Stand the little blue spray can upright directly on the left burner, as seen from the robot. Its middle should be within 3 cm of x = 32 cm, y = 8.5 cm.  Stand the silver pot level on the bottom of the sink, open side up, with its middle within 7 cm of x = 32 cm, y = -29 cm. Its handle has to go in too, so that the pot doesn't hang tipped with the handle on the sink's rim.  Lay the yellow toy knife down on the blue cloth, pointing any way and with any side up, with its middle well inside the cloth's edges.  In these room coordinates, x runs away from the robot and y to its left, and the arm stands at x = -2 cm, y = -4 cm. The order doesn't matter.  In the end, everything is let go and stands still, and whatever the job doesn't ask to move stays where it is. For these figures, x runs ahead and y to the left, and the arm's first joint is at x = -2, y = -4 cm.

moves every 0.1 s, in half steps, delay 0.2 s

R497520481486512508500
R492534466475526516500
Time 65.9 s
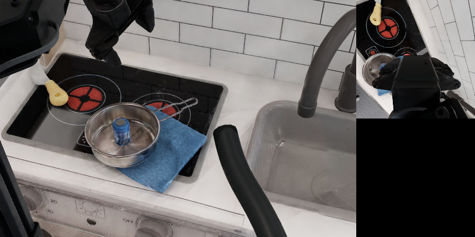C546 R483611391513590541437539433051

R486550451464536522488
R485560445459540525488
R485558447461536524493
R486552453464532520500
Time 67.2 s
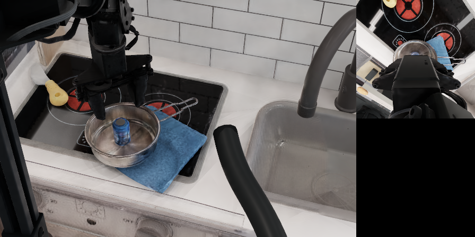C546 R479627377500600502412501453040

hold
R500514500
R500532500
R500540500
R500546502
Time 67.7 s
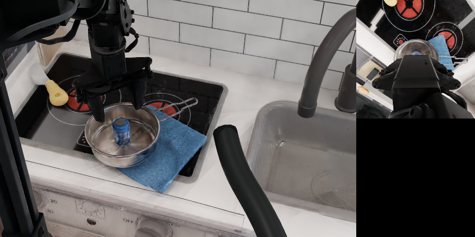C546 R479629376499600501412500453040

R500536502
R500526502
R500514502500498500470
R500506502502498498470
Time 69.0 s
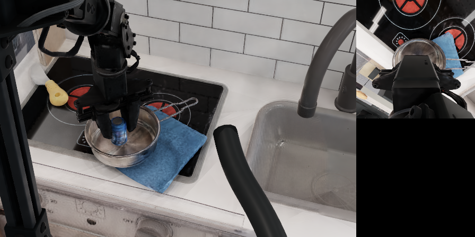C546 R478632374498600497411497454021

R503476509
R503492505
R504494503
R504492503
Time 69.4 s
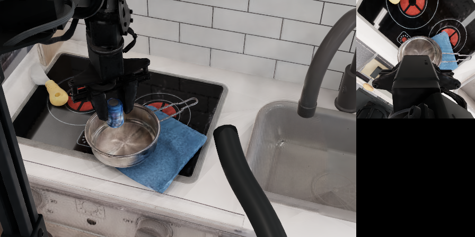C546 R478626375498600499411498454021

R504494503
R501494504
R501496504
hold
hold
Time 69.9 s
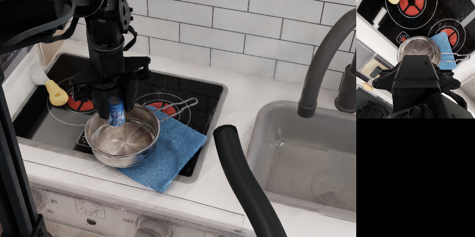C546 R478625375498600499411498454021

hold
R489504518500474500490
R475510536500450500490
R465512547500438500490
R458522545496432501490
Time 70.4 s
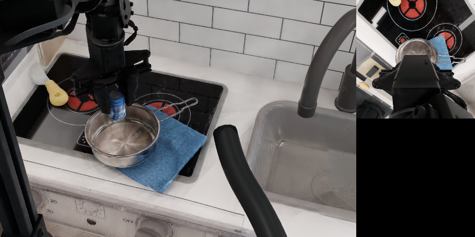C546 R478624379499600502418500442021

R457522549498430502490
R457520549498432502490
R457524549498432500490
R455528549498430500490
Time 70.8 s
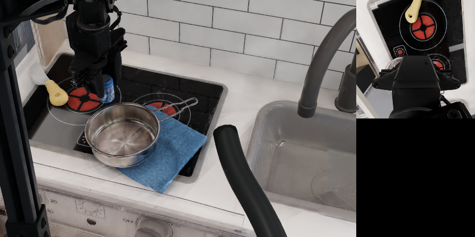C546 R472627389499600500456500410021

R464544534498450502490
R476560520496470501490
R486558508498486500490
R491550503
